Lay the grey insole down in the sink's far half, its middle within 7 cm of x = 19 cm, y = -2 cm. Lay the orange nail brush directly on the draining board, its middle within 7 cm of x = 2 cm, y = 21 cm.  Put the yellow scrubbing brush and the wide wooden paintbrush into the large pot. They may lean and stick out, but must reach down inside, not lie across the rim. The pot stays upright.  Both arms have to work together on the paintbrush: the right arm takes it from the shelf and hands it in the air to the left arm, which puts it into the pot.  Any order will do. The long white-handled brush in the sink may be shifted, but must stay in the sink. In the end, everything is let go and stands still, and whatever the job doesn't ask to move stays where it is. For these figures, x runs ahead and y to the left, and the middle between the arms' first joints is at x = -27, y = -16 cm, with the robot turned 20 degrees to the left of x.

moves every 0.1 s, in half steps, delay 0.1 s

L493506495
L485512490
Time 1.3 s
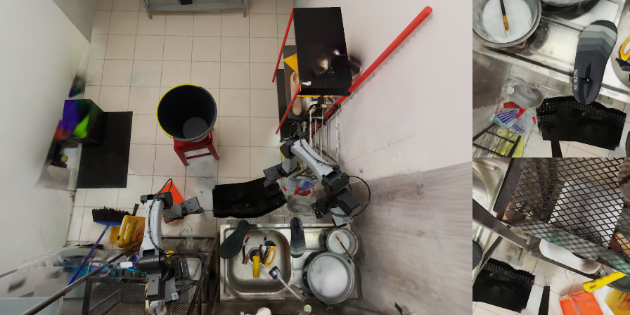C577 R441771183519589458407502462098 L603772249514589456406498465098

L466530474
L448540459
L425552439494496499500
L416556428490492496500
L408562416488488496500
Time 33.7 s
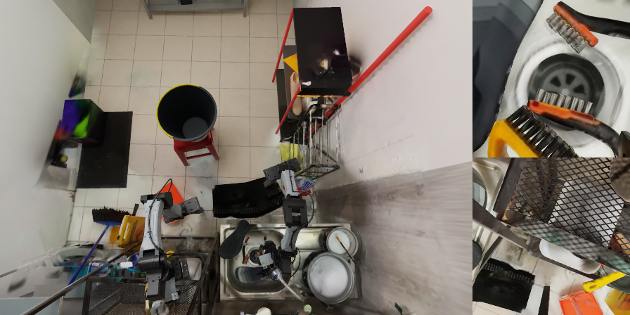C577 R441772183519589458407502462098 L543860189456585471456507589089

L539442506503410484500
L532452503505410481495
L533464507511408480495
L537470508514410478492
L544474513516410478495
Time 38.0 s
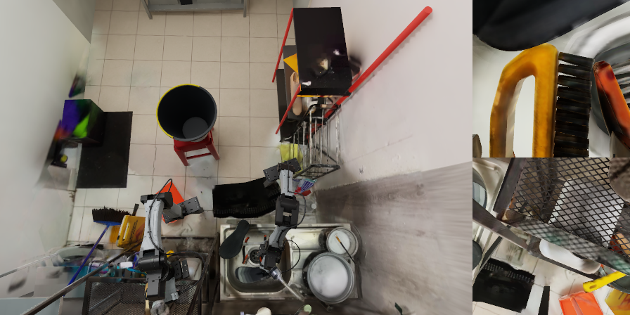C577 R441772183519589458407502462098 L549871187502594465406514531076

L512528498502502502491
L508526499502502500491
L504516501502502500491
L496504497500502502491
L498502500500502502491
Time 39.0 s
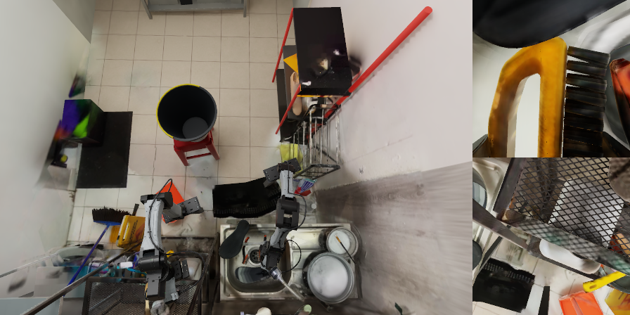C577 R441772183519589458407502462098 L551874187502594466406513532064

L494422527492498501500
L494376550485494504500
L497332558479490505500
L502308551476484508500
L505308547480482509500
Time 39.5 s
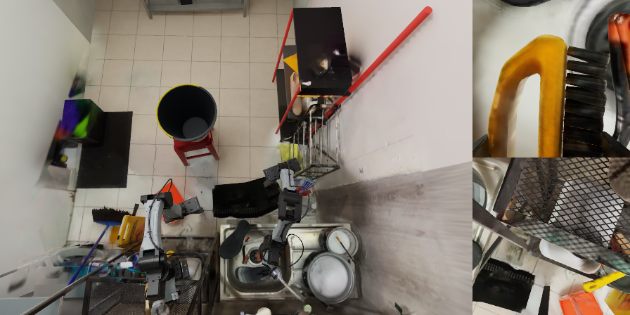C577 R441772183519589458407502462098 L552858195501592461405513529064

L529350557493482507500
L551394575506484503500
L587438587516486503500
L621460589520486501500
L643476580522492502500
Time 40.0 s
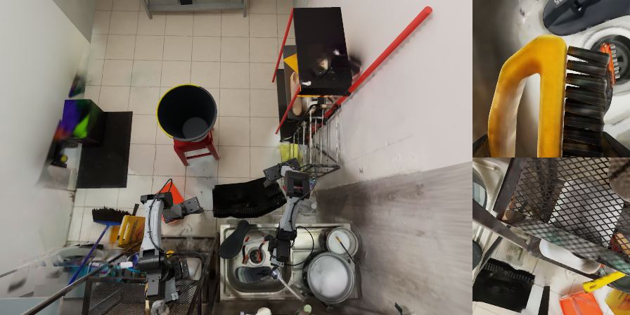C577 R441772183519589458407502462098 L563836201501590456402510519064

L646482572520500501500
L620492562516506501500
L593494552514510500500
L555504535508514501500
L533516524506514501500
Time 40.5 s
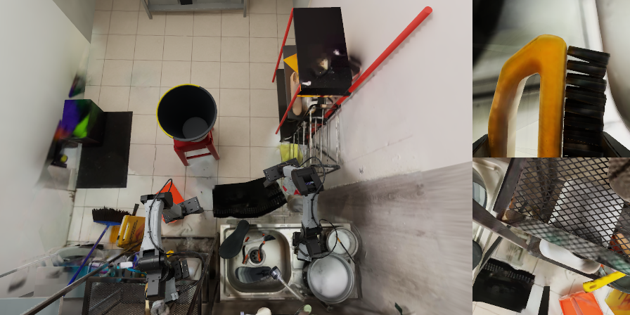C577 R441772183519589458407502462098 L590837209502593465401508515064

L514524514504512501500
L506532511504508501500
L500528510
L496524512
L495518515
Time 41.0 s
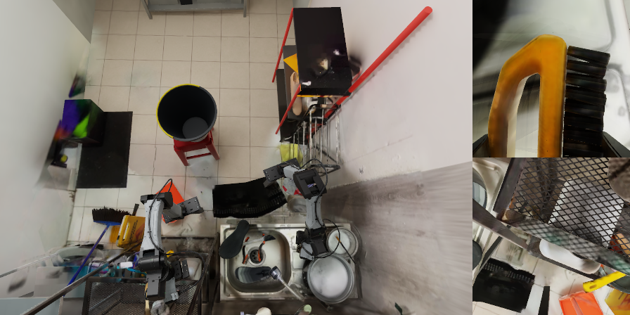C577 R441772183519589458407502462098 L593841209501594465402508520064

L495514515
L495508517504500503516
L495508517504500503516
L495508519504500503510
L495508519
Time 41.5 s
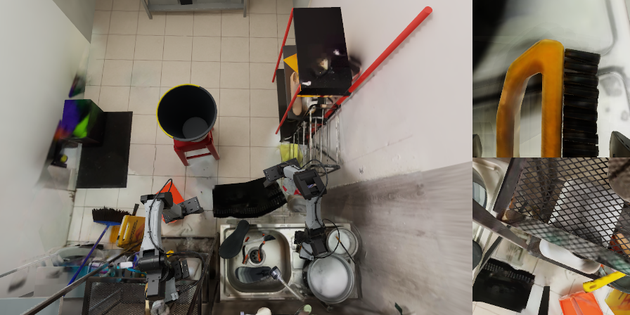C577 R441772183519589458407502462098 L593842209500593465402508520078

L495506517
L496500512
L499496506
L499494504
L500492502
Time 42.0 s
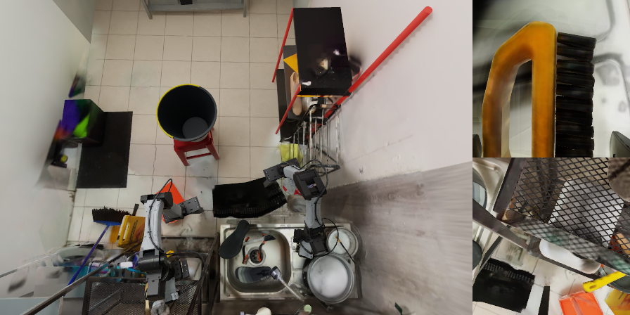C577 R441772183519589458407502462098 L592844211499594467402506521078

L500490500
L500490500
L500490500
L500492500
L500492500
L500494500
hold
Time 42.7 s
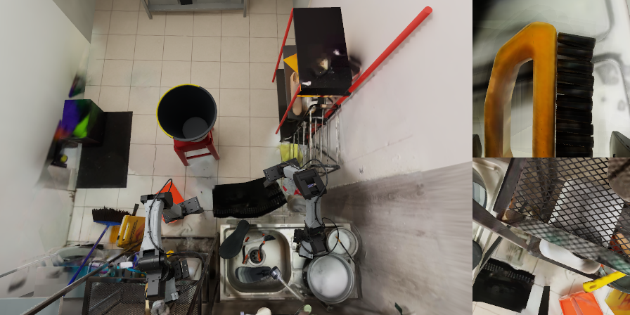C577 R441772183519589458407502462098 L592843211499594466402507520078

hold
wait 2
R490500496500502500500 L499488504
R483502491500504500500 L499474504
R459502479502510500491 L501438508
R440504468504514499491 L501408508
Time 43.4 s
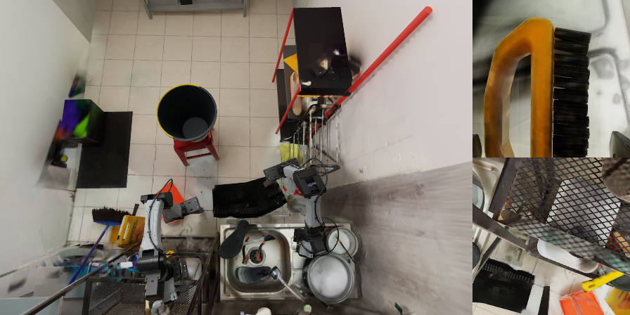C577 R439772182518589457406502466094 L592841213499595467402506521078

R410506453504520499484 L490380511494502501500
R396504445504524499489 L475368514489504502500
R386502443504524499484 L440386531485512508495
R386502441505524497489 L410406540480518511495
R402502452505518497487 L371424548473524516491
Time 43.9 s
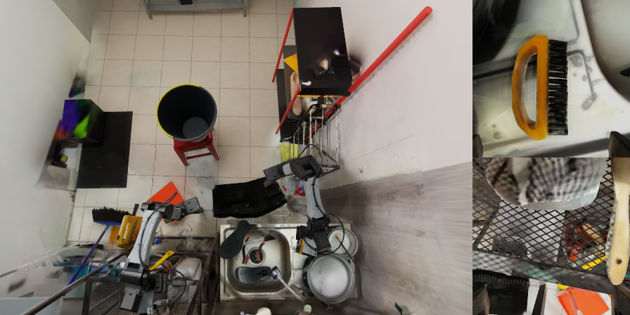C577 R415774170508590458401503487069 L587816216498590457403508523074

R419504461505516497493 L341440557471530520493
R451502478505508497494 L333442556466530523491
R470500487505504497500 L335434544459528526493
R488498496 L343426533455524527491
L346422528453522527493
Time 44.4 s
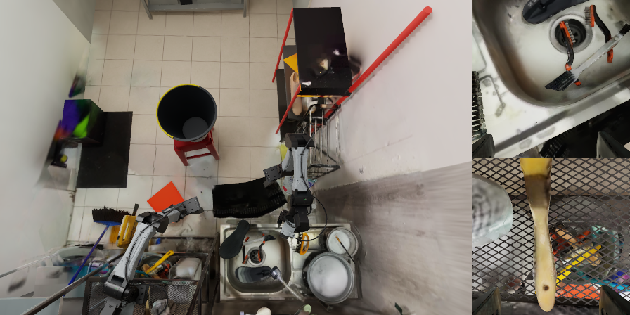C577 R402775163504591459400503497060 L555804232476578442411506545060

R503500505503498494500 L367430519457516526492
R503502505 L391436511462510522495
R503502505 L430450493471500516500
R504500503 L454460484478494513500
L478470476482490509500
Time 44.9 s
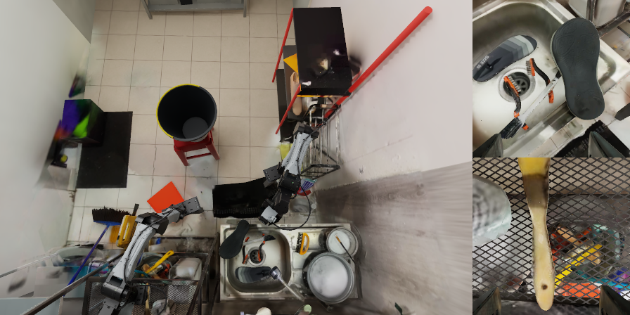C577 R403774164505591459400504497060 L534795239458564435419505558053

L490478476487490508500
L494480475489490506500
L494482477489492506500
L494482477489492506500
L494482477489492504500
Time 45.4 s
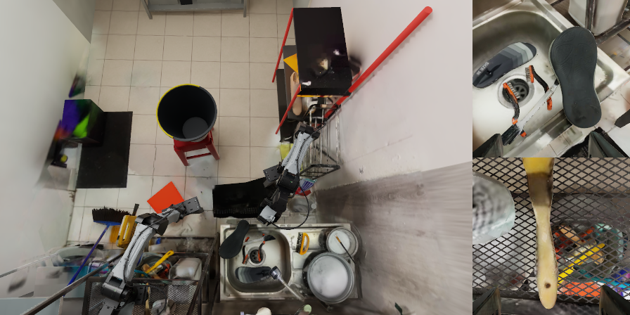C577 R403774164506591460400505496060 L533794239459562433417505556053

L495484481491494505500
L494490485493496503500
L498496489
L497500493
L498506498
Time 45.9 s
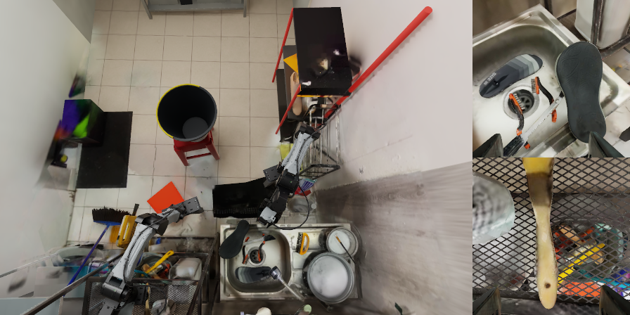C577 R403774164506591460400505496060 L532792236459557429416506553053

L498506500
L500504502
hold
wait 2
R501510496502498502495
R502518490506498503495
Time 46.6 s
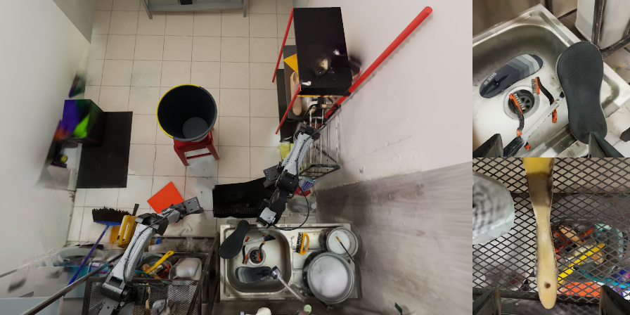C577 R403774164506591460400505496058 L532792236460558429416506553053

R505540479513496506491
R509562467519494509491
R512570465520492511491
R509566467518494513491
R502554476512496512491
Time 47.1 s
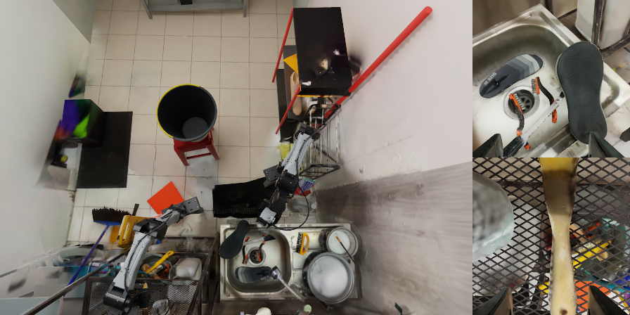C577 R405784159507595470400505492043 L532792236460558429416506553053

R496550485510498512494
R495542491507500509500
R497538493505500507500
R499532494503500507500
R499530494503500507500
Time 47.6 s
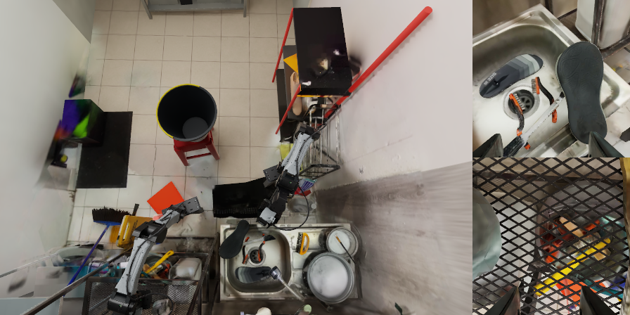C577 R405790157505596473400503492037 L532792236460558429416506553053

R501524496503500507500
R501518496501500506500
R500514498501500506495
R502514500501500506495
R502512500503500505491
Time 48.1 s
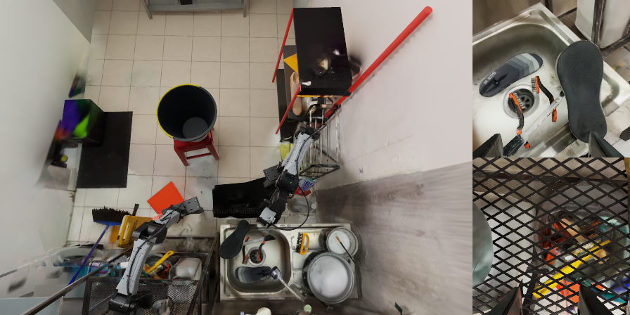C577 R405791157505596473400503492033 L532793236460558429416506553053

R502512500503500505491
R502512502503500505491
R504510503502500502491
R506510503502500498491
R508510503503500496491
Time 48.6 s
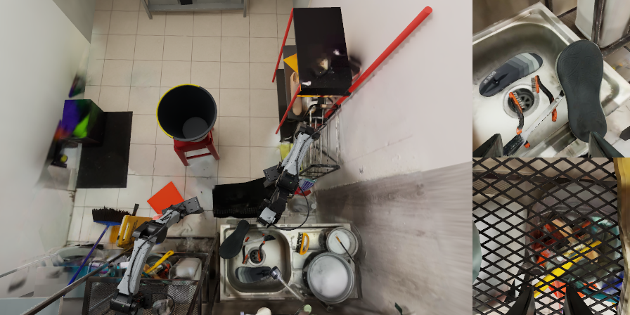C577 R404791156500596473400498491016 L532793236460558429416506553053

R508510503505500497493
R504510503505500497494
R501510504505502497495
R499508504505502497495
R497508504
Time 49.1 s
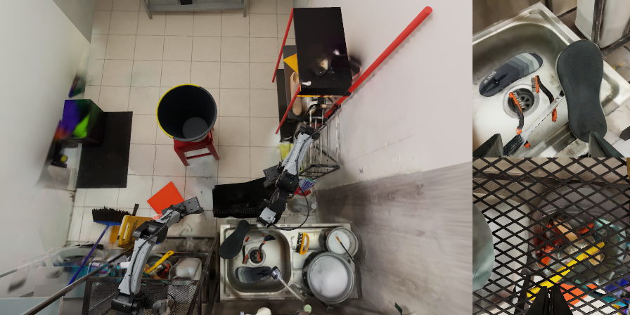C577 R405791156502596472400499490000 L532793236460558429416506553053

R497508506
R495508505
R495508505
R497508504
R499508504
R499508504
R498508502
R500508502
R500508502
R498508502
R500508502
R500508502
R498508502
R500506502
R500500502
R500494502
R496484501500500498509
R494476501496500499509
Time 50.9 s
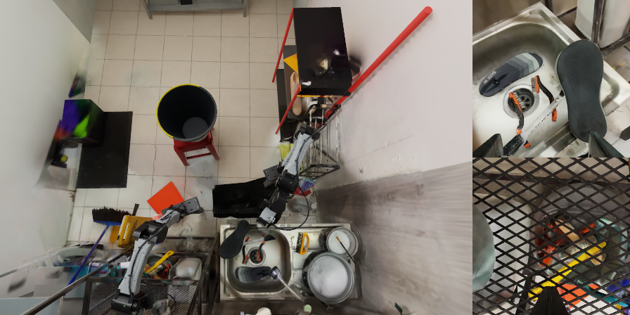C577 R405791156502596473400500491001 L532793236460558429416506553053

R480460499492500499523
R462446496486500500518
R439444488484500501523
R432446483482496501514
R444464481488492500512
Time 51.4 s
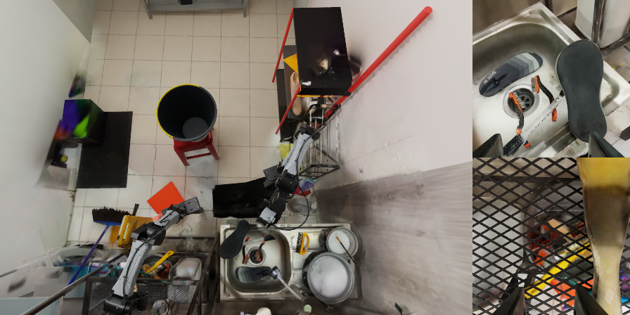C577 R396789155501596472400500495037 L532793236460558429416506553053

R458484483494490501505
R484496487498490500500
R497504491500490500500
R501502494498492500500
R501502494496492501500
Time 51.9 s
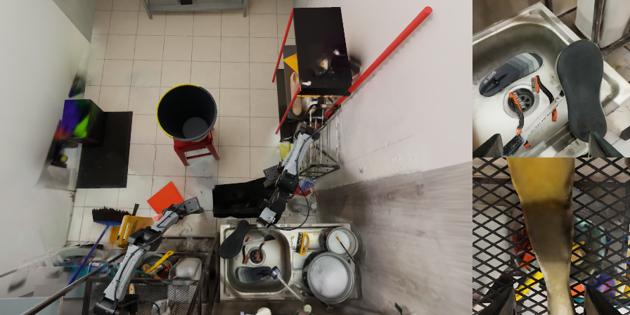C577 R391791154502597474400500494042 L532793236460558429416506553053

R501506494496494501500
R503510494496494499500
R503510494498494500500
R503510494
R503510494500494500495
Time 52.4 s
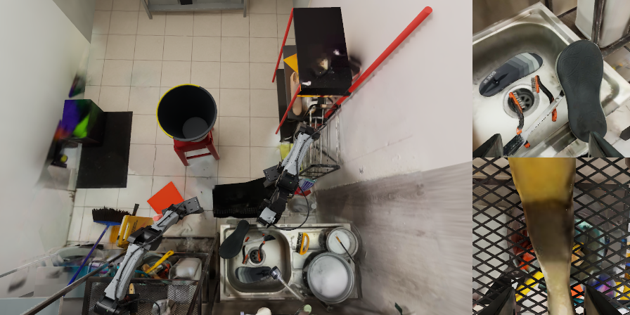C577 R391791154501596473400500494042 L532793236460558429416506553053

R501510494498494500495
R503510496498494498491
R505510497498494498491
R509510495501494496491
R509510497501494496491
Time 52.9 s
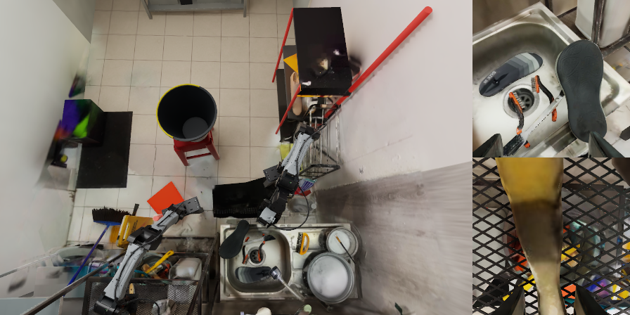C577 R389791154499596472400498494028 L532793236460558429416506553053

R511510498501494496491
R511510498501494496491
R511510498501494496495
R511510498501494496495
R511510498501494496495
